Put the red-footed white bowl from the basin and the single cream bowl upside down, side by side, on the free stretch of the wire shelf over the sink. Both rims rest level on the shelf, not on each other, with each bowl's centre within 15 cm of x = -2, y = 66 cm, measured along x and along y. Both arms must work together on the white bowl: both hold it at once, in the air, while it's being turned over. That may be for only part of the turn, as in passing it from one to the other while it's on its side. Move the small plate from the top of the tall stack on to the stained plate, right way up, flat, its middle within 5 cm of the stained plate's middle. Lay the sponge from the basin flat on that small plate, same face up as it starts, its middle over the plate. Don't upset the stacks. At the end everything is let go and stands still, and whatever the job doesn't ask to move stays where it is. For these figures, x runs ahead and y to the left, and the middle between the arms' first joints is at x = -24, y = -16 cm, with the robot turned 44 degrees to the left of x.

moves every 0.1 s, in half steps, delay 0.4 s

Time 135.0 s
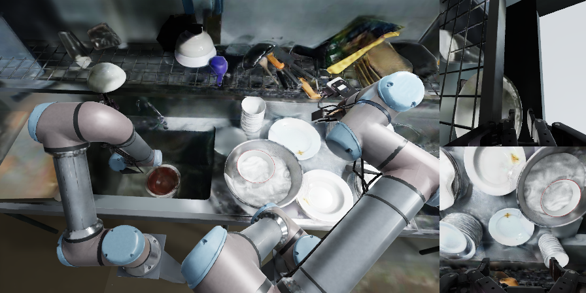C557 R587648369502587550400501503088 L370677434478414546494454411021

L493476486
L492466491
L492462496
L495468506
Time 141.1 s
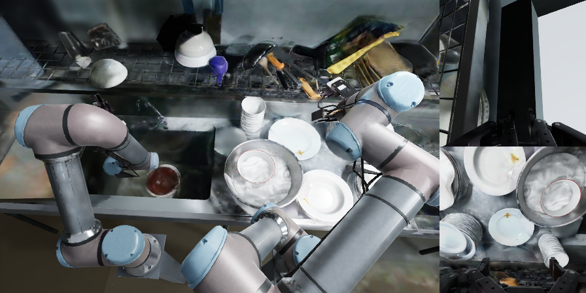C557 R587649370501587549400500503088 L368671427478414546494454411021

R381798490445506536500
R403726482458504527500
R379746455449504525500
R408680459462502519500
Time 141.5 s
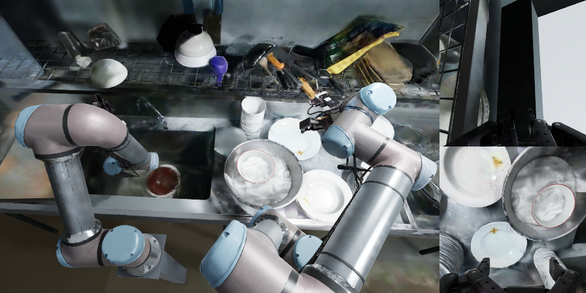C557 R581676376488593536401484506088 L368670427478414546494454411021

R414656453466502514500
R442604465477502509500
R463566475485500506500
R480536485492500503500
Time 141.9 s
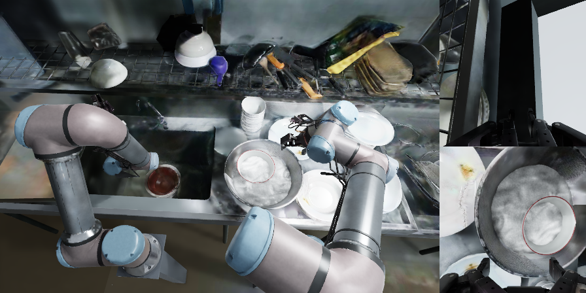C557 R569707374476595517404473512088 L368670427478414546494454411021

R489518491
R494510495
R496506498
R499504498
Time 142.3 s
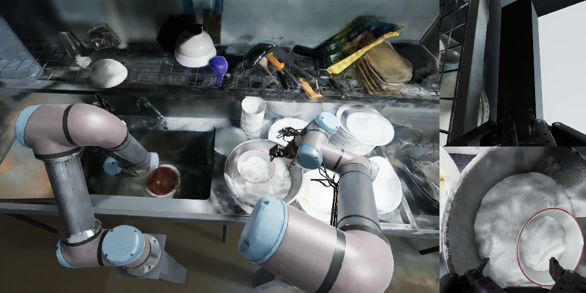C557 R561721370471596507406471516088 L368670427478414546494454411021

hold
hold
hold
R496512501498500501460
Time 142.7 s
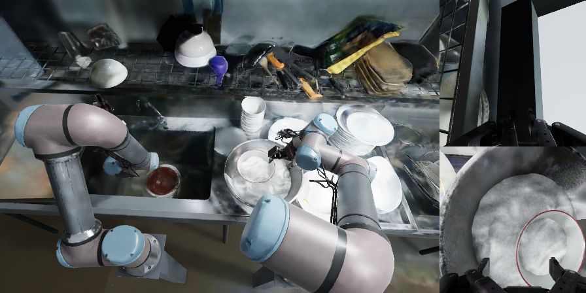C557 R560723369471595506406470516088 L368670427478414546494454411021

R493522500498500501460
R488532501500500500460
R487538502
R485542503500500500460
R485544503500500500469
R484544501500500500483
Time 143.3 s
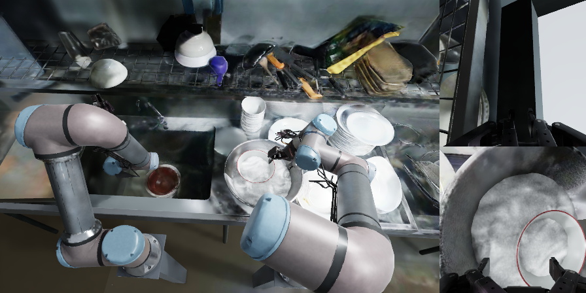C557 R560724369471595505406470516083 L368670427478414546494454411021

R484544501500500500484
R484544501500500500490
R485542503
R488532501
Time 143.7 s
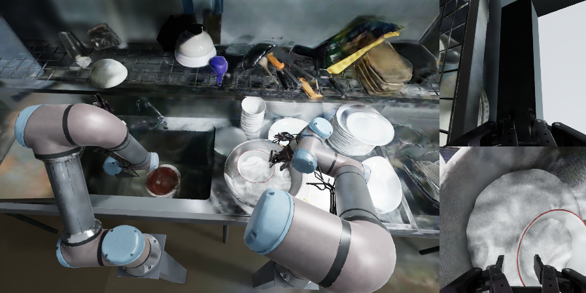C557 R558729370471595505406470516045 L368671427478414546494454411021

R491520501
R496512501500500500469
R497506499500500500469
R498502501500500500469
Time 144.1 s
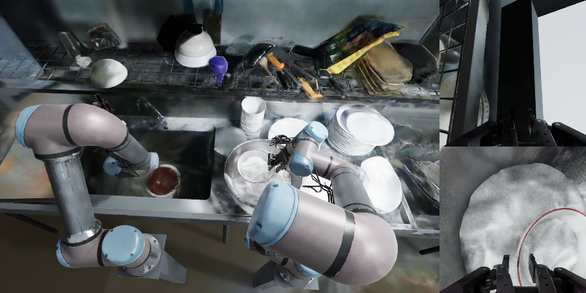C557 R557734370471596505406470516032 L368671427478414546494454411021

hold
R498500501500500500478
R498500501500500500493
R501488497500500500493
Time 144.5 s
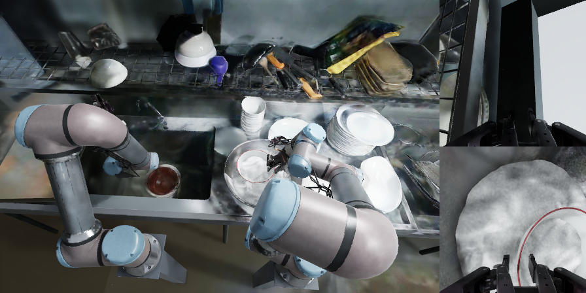C557 R556736370471596505406470516027 L368671427478414546494454411021

R502476496500500500493
R503474493
R504466495
R505460497
R505464497
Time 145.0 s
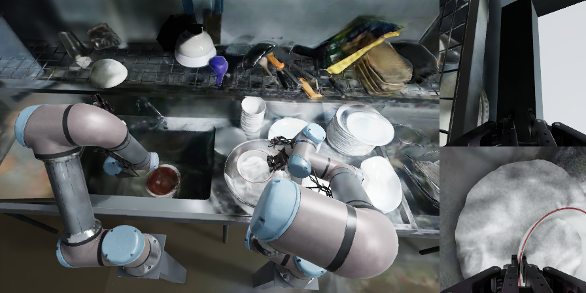C557 R556736370471596505406470517008 L368671427478414546494454411021

R506460498
R506458498
R504464499
R504460499
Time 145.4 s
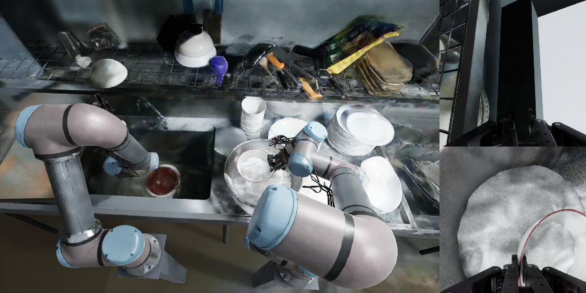C557 R556732369471596505406470516007 L368671427478414546494454411021

R503458498
R503464498
R505460497
R505458497
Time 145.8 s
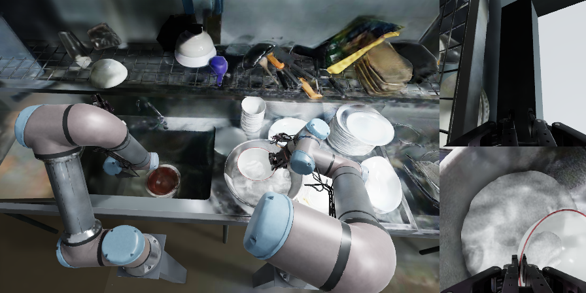C557 R556728369471596505406470516007 L368671427478414546494454411021

R506464498
R506460498
R505458497
R503464498
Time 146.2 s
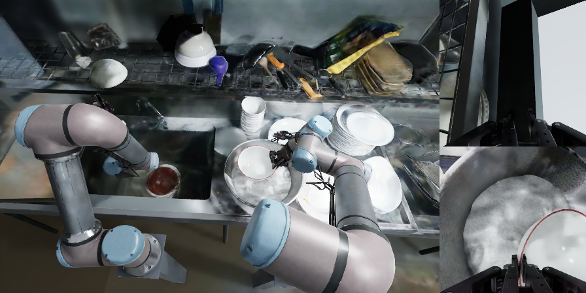C557 R557724368471596505406470516007 L368671427478414546494454411021

R503460498
R503458498
R504466499
R504474499
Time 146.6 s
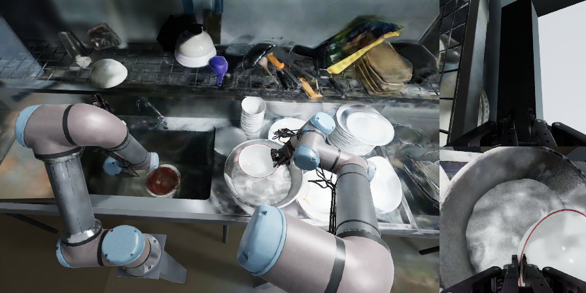C557 R557719368471596505406470516007 L368671427478414546494454411021

R503484501
R503490501
R503494501
R503496501
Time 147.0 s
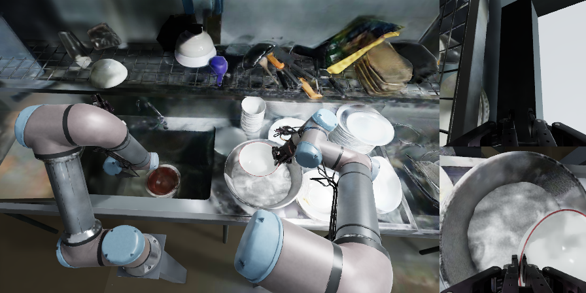C557 R557715367471596505406470516007 L368671427478414546494454411021

R503496501
hold
hold
hold
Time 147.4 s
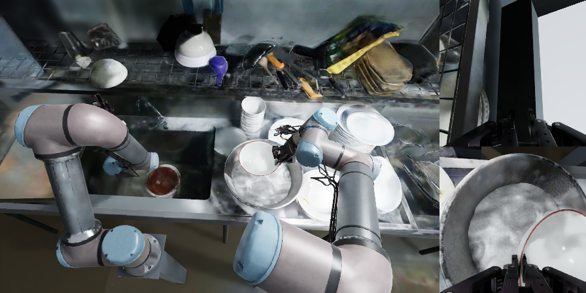C557 R557714367471596505406470516007 L368671427478414546494454411021

hold
R499496506502498499493
R498488521509488492493
R495472545519474482493
R488450574534458469493
R474422603549442459493
R456388630562428449493
R430350648575418440493
R398312658586410435493
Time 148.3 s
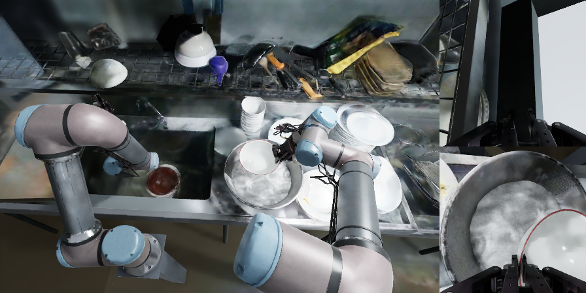C557 R557712370474596507404473511007 L368671427478414546494454411021

R410344623569430449493
R383314615574428449493
R357286602581430449493
R380324576565444460493
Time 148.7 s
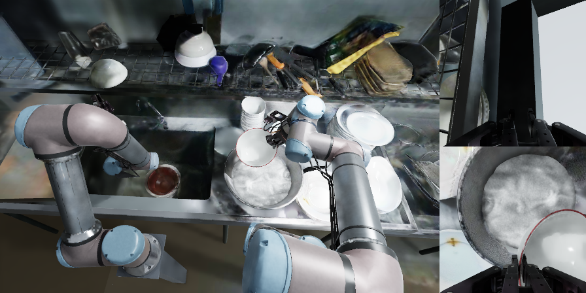C557 R553700384489596526402494480007 L368671427478414546494454411021

R355290564576442459493
R334266542582442460493
R365308526566456469493
R351286506572456470493
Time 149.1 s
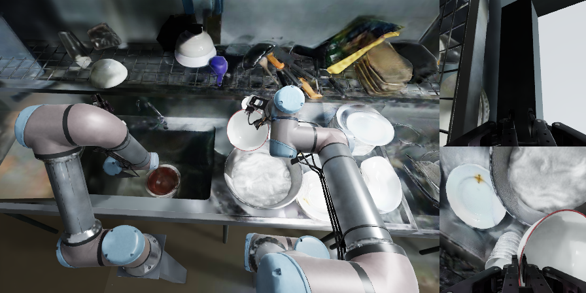C557 R540678399497585553415526454007 L368671427478414546494454411021

R348278484572458474493
R380324481557468480493
R378320465559470483493
R389330456556474486493
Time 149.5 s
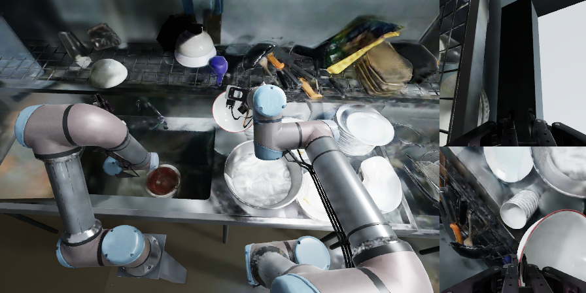C557 R523653406495565576434554449007 L368671427478414546494454411021

R400344450551476489493
R420374455540482491493
R447414469528488495493
R469450480516492499493
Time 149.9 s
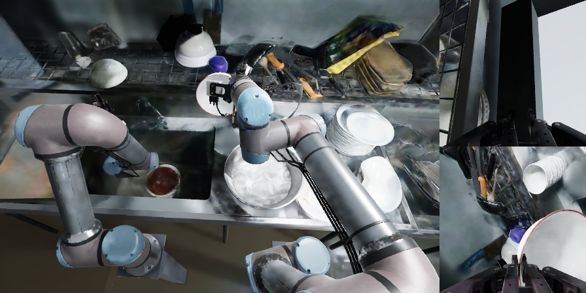C557 R507630404488544589447573456007 L368671427478414546494454411021

R483474490509496499493
R491488494
R495494496
R497498499
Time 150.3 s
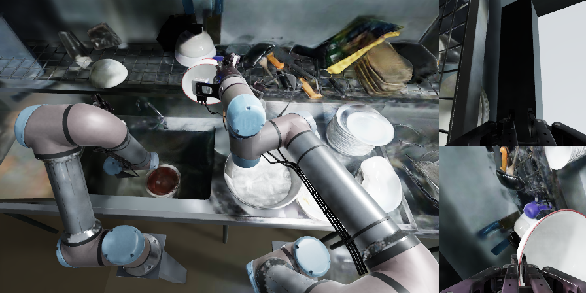C557 R497614399481528594453582466007 L368671427478414546494454411021

hold
hold
hold
hold
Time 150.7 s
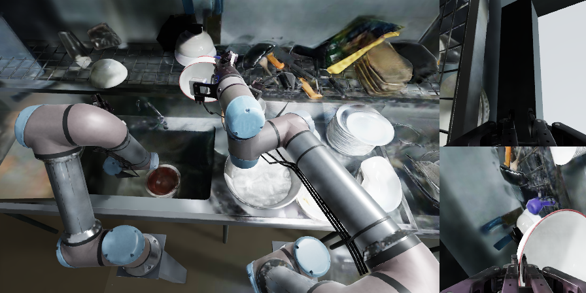C557 R496612398480526595454583468007 L368671427478414546494454411021

L502494499502500499500
L509478499504498495500
L518452495509498489500
L532418490516498481500
L546388482522498475500
L558364474525498466500
L565348464527500455500
L571340455527502445500
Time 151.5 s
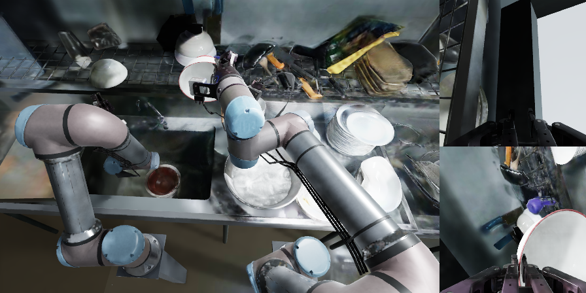C557 R496612398480526595454583468007 L369669427476414544493456411021

L574342446524506432500
L575350440520514423500
L579368438511522414500
L581390439501532407500
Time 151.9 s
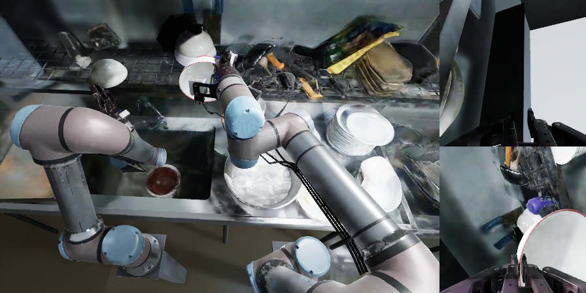C557 R496612398480526595454583468007 L375653424464414536489466407021

L588416444490542402500
L598444452480554402500
L611470460470566401500
L630492466462580407500
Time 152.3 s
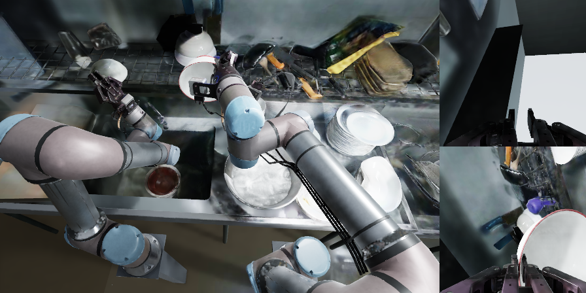C557 R496612398480526595454583468007 L384635418441425530477480405021

L649510469456592412500
L670522467451602419500
L688530459450610428500
L700532448452614438500
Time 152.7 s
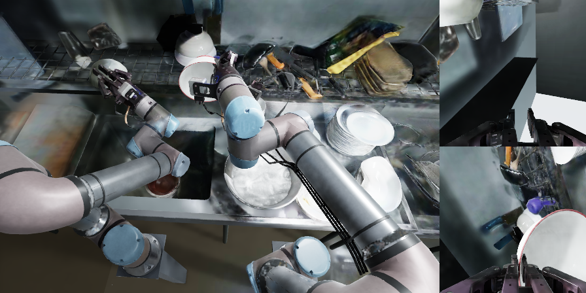C557 R496612398480526595454583468007 L396626411424456548452489413021

L706528435455618446500
L703522420461618454500
L693514410467614462500
L676508402473606468500
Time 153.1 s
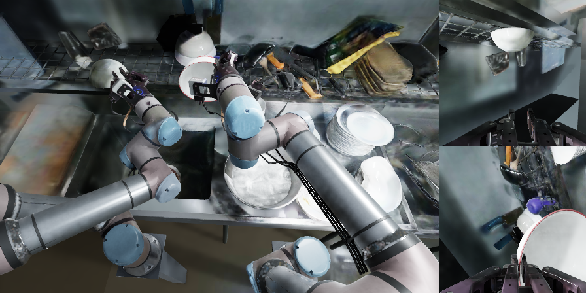C557 R496612398480526595454583468007 L415628408441494580420498441021

L653502401479596473500
L627498407484582477500
L598496420487566482500
L569496438494548487500
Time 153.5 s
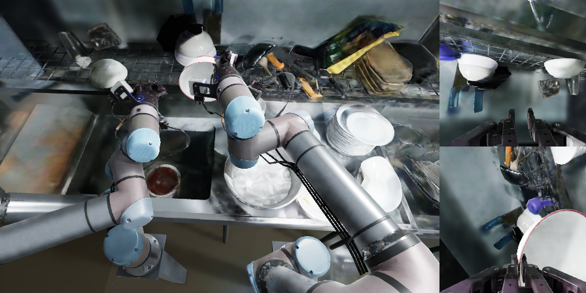C557 R496612398480526595454583468007 L439631400486518597402511484021

L542496459495532493500
L522498475498518497500
L511500488499510498500
L505500494
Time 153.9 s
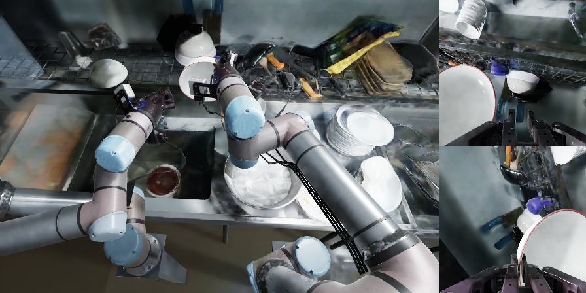C557 R496612398480526595454583468007 L455631389523525594404520518021

hold
hold
hold
hold
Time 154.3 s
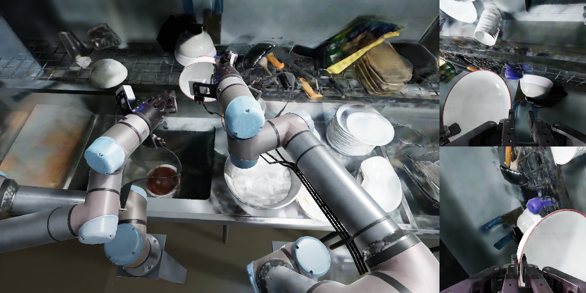C557 R496612398480526595454583468007 L459631385533526591407523527021

L507502507500500500510
L516502516499498498510
L517504517500498500510
L523506523500496500510
L527506528500496500506
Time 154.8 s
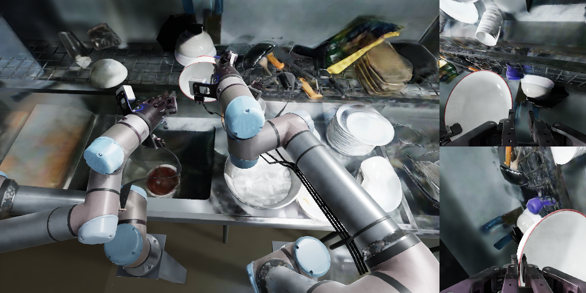C557 R496612398480526595454583468007 L459631385534526591407523528021

L523504523
L524506527
L523506530
L519504528
